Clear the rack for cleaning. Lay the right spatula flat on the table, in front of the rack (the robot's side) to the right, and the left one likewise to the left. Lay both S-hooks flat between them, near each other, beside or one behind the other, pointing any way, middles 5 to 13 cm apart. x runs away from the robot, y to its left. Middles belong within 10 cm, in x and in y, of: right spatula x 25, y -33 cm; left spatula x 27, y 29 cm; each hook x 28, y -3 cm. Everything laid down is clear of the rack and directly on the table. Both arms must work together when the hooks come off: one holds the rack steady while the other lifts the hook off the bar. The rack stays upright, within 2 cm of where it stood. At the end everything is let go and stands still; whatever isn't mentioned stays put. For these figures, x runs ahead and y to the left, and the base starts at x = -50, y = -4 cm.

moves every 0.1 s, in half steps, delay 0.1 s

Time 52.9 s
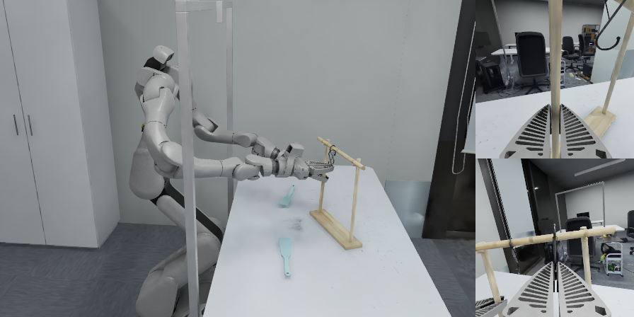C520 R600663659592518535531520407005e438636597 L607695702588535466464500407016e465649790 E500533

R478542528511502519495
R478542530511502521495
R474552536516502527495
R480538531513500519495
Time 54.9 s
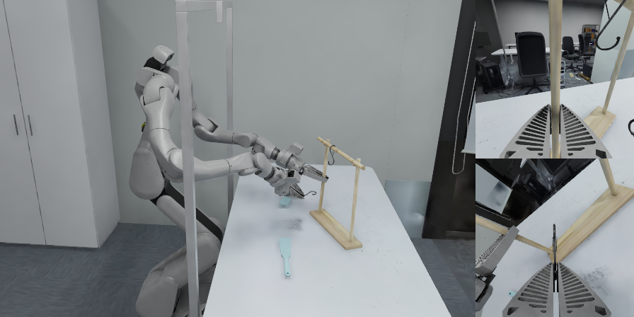C520 R575709688560562550486570430005e445645609 L607695702588535466464500407016e465649790 E500533

R472554534516502527495
R482540527511502519495
R484540529511502519495
R476550536516502525495
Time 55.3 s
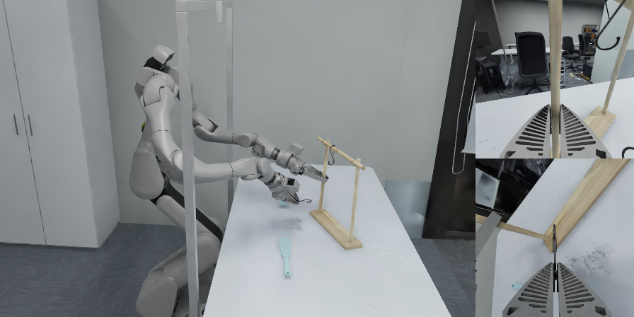C520 R569719694551566555473573437005e447647614 L607695702588535466464500407016e465649790 E500533

R482538529513502519495
R488542523509500515495
R486558523509500517495
R493538517507500510495
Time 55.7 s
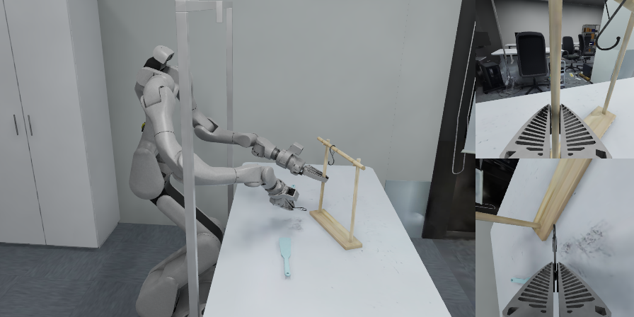C520 R564729699542568560461573444005e450649619 L607695702588535466464500407016e465649790 E500533

R501530510
R500542506502500502495
R500536502
R504520502
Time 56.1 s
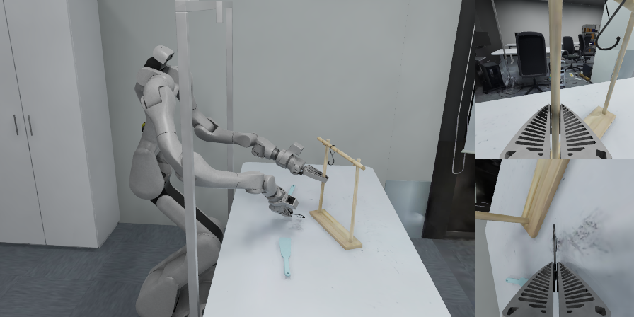C520 R563737701539568562458573446005e452650623 L607695702588535466464500407016e465649790 E500533

R504508502498500498517e501506512
R502502502498500498517
R494496502500498500514
R496490500
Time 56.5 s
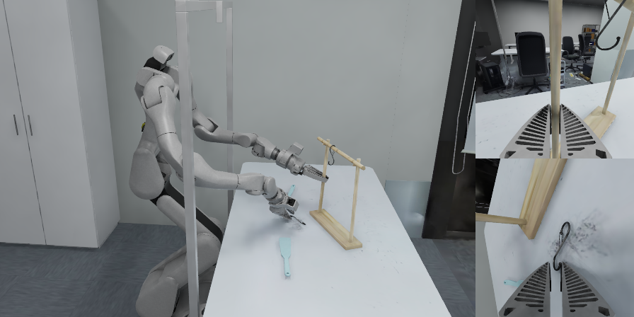C520 R564738701540568562459573446021e452650623 L607695702588535466464500407016e465649790 E500533

R495470492
R491452489
R489438485
R491430485
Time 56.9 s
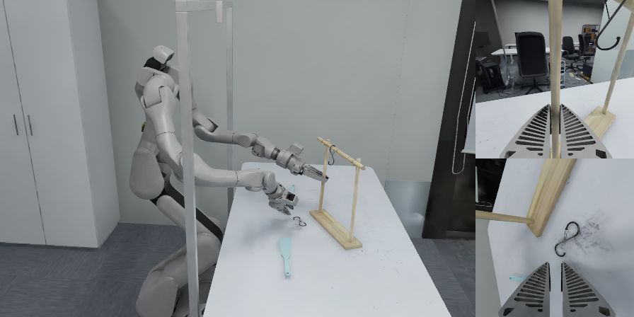C520 R563730700539568562459574446021e451650621 L607695702588535466464500407016e465649790 E500533

R493454490
R498480494
R500494496
R502498498
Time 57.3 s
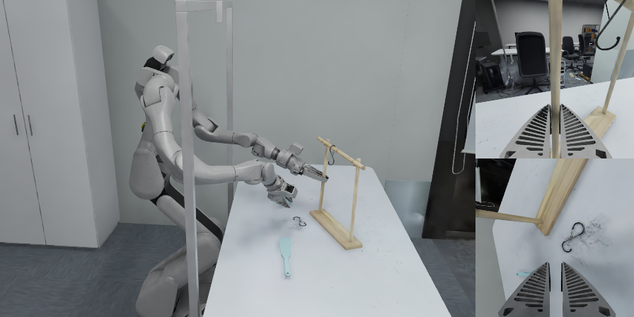C520 R561722698539568562459573446021e449648617 L607695702588535466464500407016e465649790 E500533

Re497506508
hold
R496504502
R500506498
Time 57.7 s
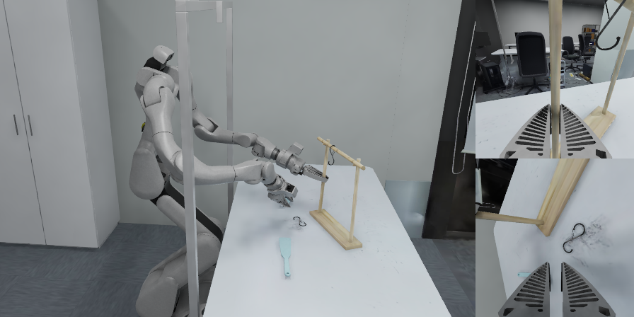C520 R562721698540567562459574446021e449649617 L607695702588535466464500407016e465649790 E500533

R500504498
hold
hold
hold
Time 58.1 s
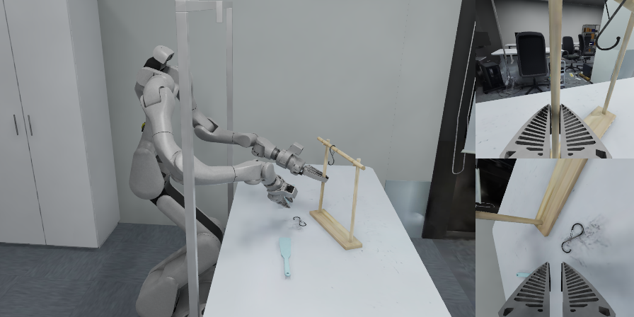C520 R562721698539568562459573446021e448649617 L607695702588535466464500407016e465649790 E500533

R506490498498500494500
R510484495493498488500
R517470491489498479500
R525458484484498469500
R525454484482496467524
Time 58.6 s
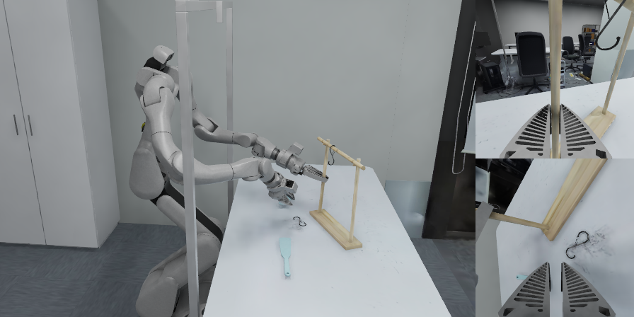C520 R565717696547567558469574440021e446649616 L607695702588535466464500407016e465649790 E500533

R525454484482496467524
R527452484484496467512
R523452484484496467500
R523452484482496467500
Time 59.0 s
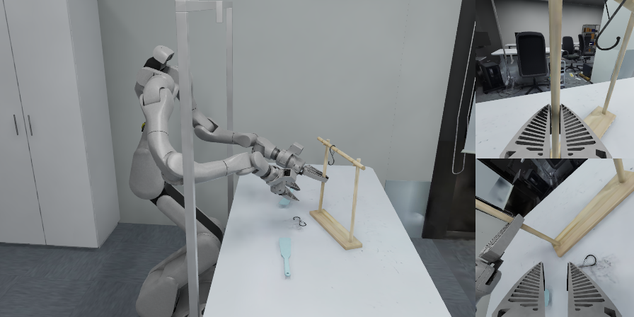C520 R572706692562560551492569428044e441648612 L607695702588535466464500407016e465649790 E500533

R523452486482496467500
R523454486484496467500
R521456487484496467500e476504496
R521456487484496467500e476504500
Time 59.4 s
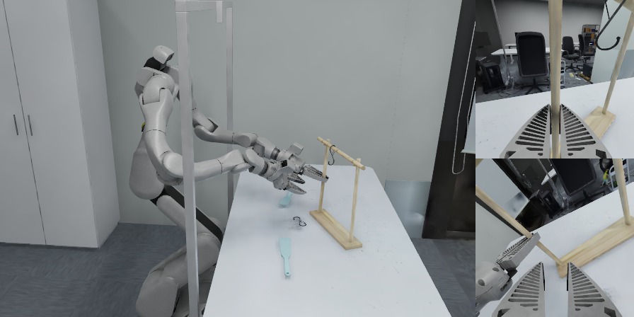C520 R579696688575549545511558419044e436647609 L607695702588535466464500407016e465649790 E500533

R521454489484496467500
R523452488484496467500
R521454489484494467500
R523454486482494467500
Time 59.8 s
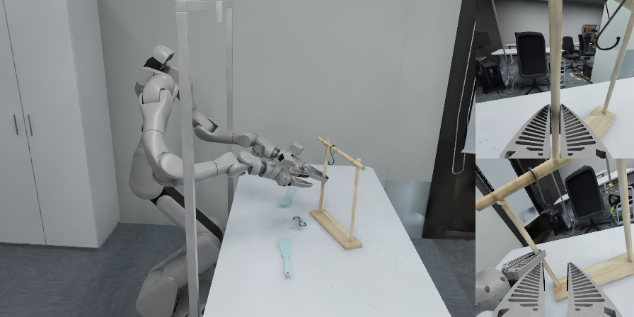C520 R584684686584534543527542413044e433648609 L607695702588535466464500407016e465649790 E500533

R525458482482496467500
R525456484484496467500
R525454484484496467500
R527452486484496467500
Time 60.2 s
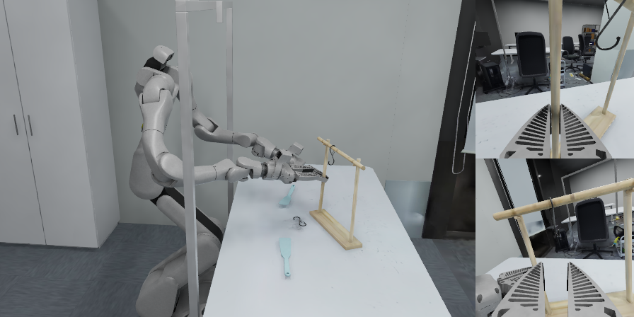C520 R589676683588521542537524410044e433648609 L607695702588535466464500407016e465649790 E500533

R529448486484496467500
R523456488486498471500
R519464491488498477500e507510516
R512478495495498486500
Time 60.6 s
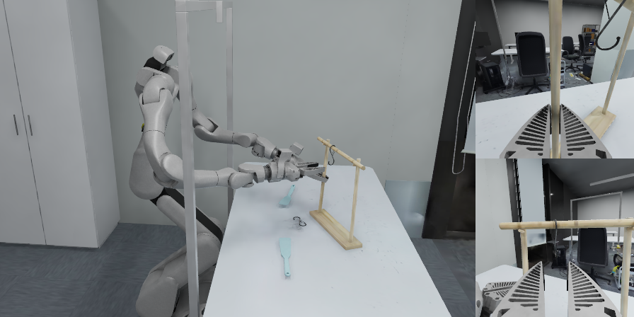C520 R594667680590507543542504410044e434649610 L607695702588535466464500407016e465649790 E500533

R506490496
hold
hold
hold
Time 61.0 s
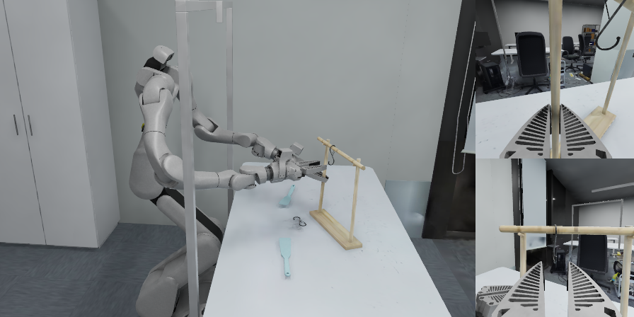C520 R595665680590504543543502410044e435650612 L607695702588535466464500407016e465649790 E500533

hold
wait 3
R515498507
R529498514
R550498523
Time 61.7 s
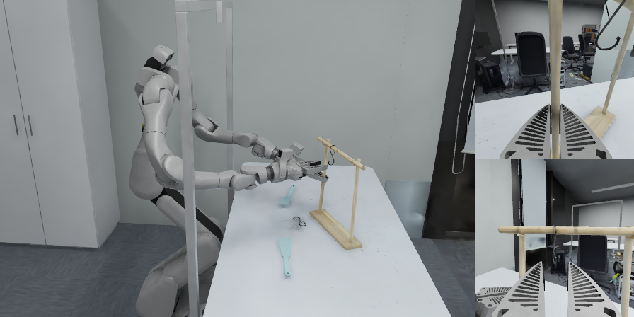C520 R598665680590504543543502410044e437650614 L607695702588535466464500407016e465649790 E500533

R562498528
R554494524
R539492519
R523496512
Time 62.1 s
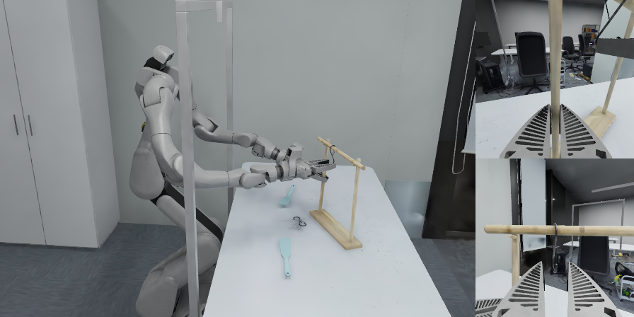C520 R607665684590504543543502410044e444652620 L607695702588535466464500407016e465649790 E500533

R513498509
R506500506498500500460
R502502504498500500460
R502502502500500502477
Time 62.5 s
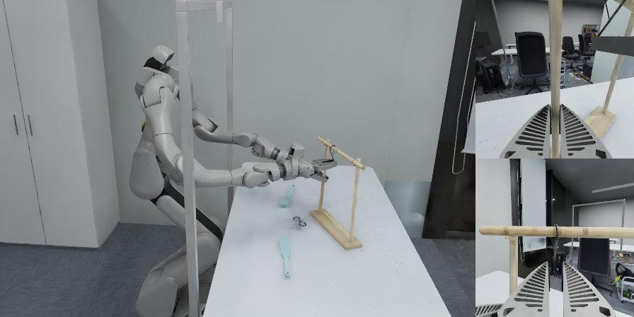C520 R609664685590503543543502410014e446652621 L607695702588535466464500407016e465649790 E500533

R502502502500500502495
R502502500500500502495
R500502500500500500495
R500496500
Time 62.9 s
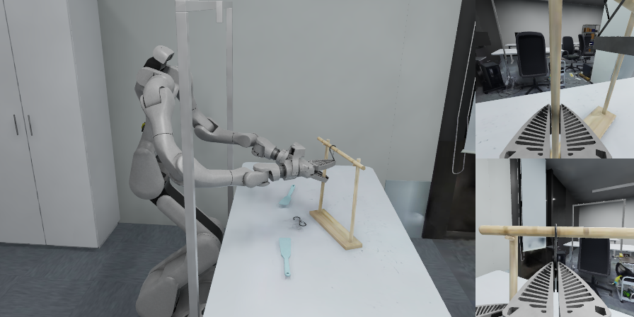C520 R609664686590504543543502410005e447652621 L607695702588535466464500407016e465649790 E500533

R502492500
R500484500
R500478500
R494472494
R489466493
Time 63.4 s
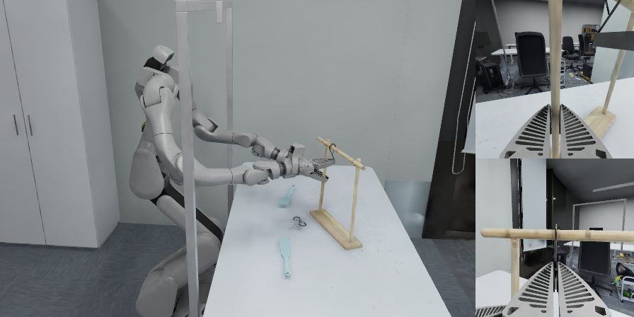C520 R609662686590504543543501410005e446651620 L607695702588535466464500407016e465649790 E500533

R479468489
R471470488
R471476488
R475484490
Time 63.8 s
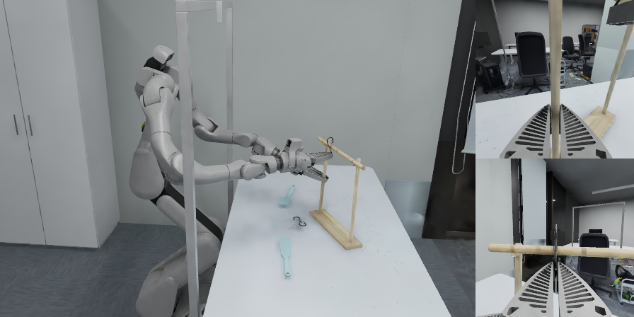C520 R604654684590503543543501410005e443649615 L607695702588535466464500407016e465649790 E500533

R485492493
R494498496
hold
hold
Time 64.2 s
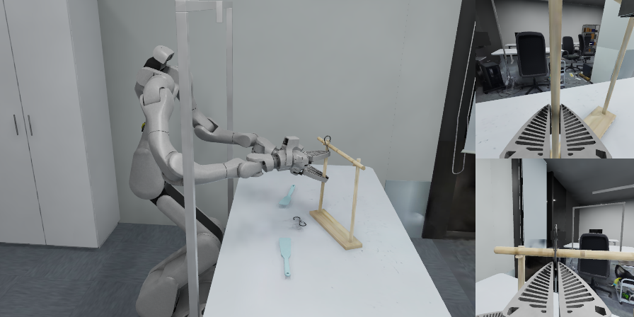C520 R602653684590504543543501410005e442649613 L607695702588535466464500407016e465649790 E500533

hold
hold
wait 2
R484506495505500508495
R467510488507502514495
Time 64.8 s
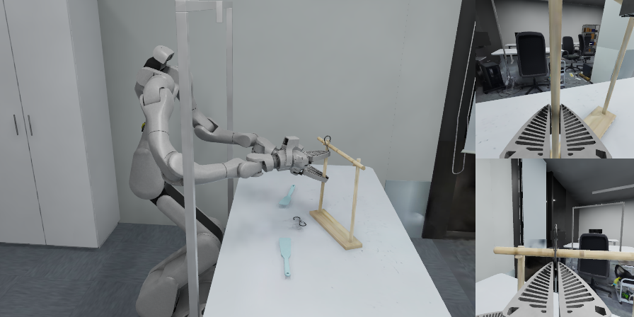C520 R602653683590504543543503410005e441648612 L607695702588535466464500407016e465649790 E500533

R451530489509502521495
R443546490514502527495
R460538495509502519495
R468546498509502521495
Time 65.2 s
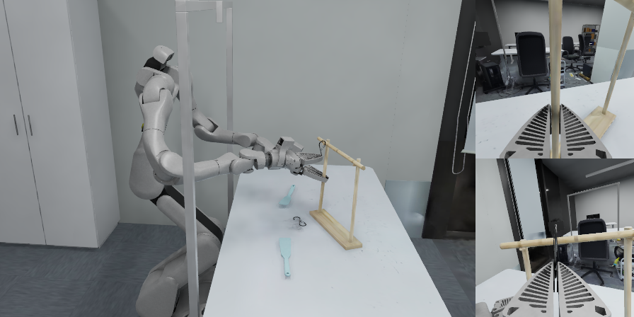C520 R592660681590515542539517410005e434646607 L607695702588535466464500407016e465649790 E500533

R466558500514504529495
R476542502509502519495
R476542504509502519495
R470556500516504529495
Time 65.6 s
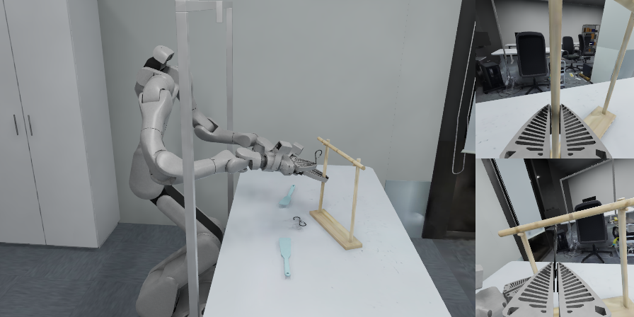C520 R587668681588525541534530411005e432645605 L607695702588535466464500407016e465649790 E500533

R478540501509502519496
R478542501509502519496e488508507
R470556500516504527496e489510509
R474544506511502519495
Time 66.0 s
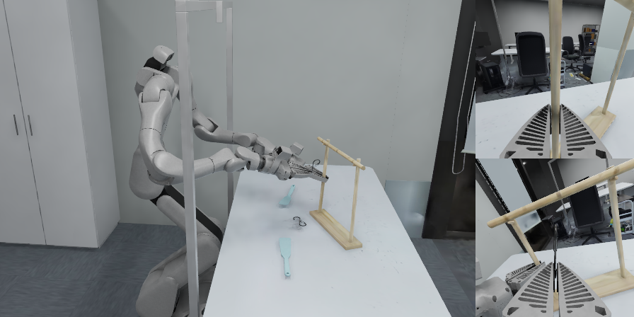C520 R582678680583536542525544414005e430645605 L607695702588535466464500407016e465649790 E500533

R476544504509502519496
R470556502516504529496
R480540499509502519496
R480542497509502519496
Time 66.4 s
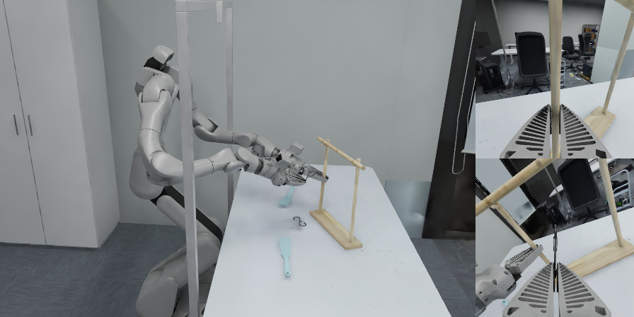C520 R576689682577546545515555418005e430646606 L607695702588535466464500407016e465649790 E500533

R472558498516504529495
R482542497509504519496
R482540497509504519495
R472556500516504529496
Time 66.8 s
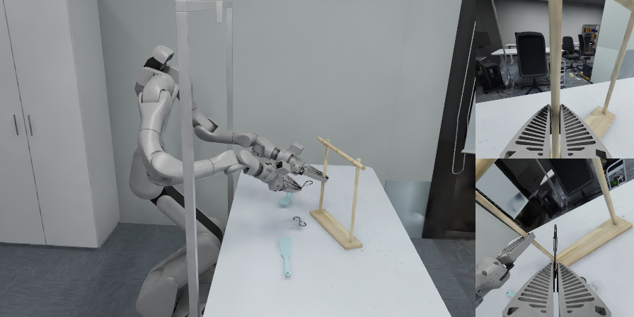C520 R570697682570553547504563423005e430646606 L607695702588535466464500407016e465649790 E500533

R484538497509502519495
R486536497509504517496e505510514
R476550498516506527496e507512518
R478542501511502521496
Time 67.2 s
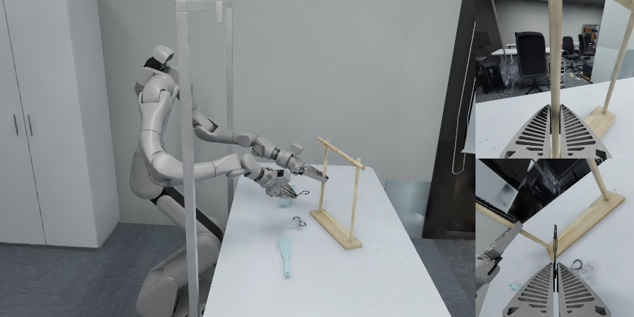C520 R564709682560561552488571430005e431647608 L607695702588535466464500407016e465649790 E500533

R482542499511502519496
R476552500516504527496
R484538499509504519495
R484538499509504519496
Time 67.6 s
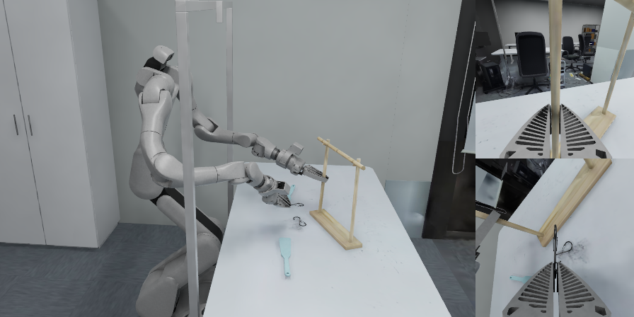C520 R559717682552565555476573436005e434648610 L607695702588535466464500407016e465649790 E500533

R472554504516504527496
R482540499509502519496
R490540499507502514496
R486556501511502517496
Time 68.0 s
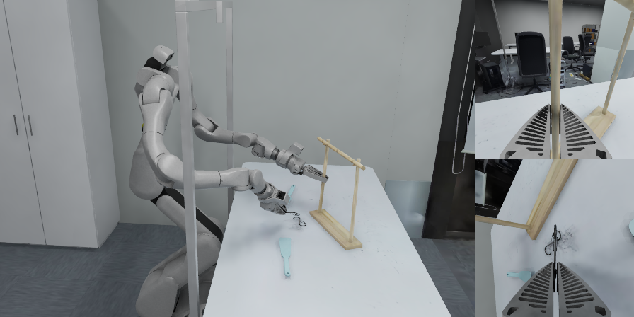C520 R554727682543568560463573443005e437649612 L607695702588535466464500407016e465649790 E500533

R490560503507502512496
R504550502
R504536502
R504522502
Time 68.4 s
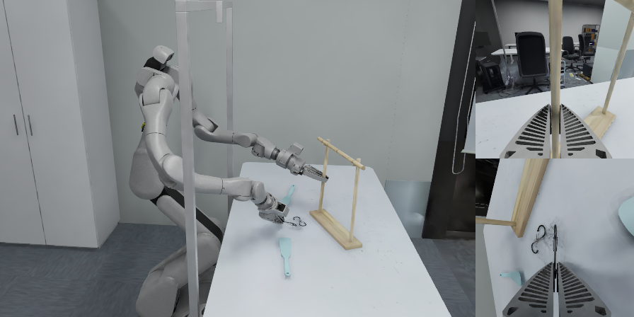C520 R552736682540568561459573446005e439650615 L607695702588535466464500407016e465649790 E500533

R504510502500500500518e507506514
R502504500500500500518
R498496498500500500513
R496494496
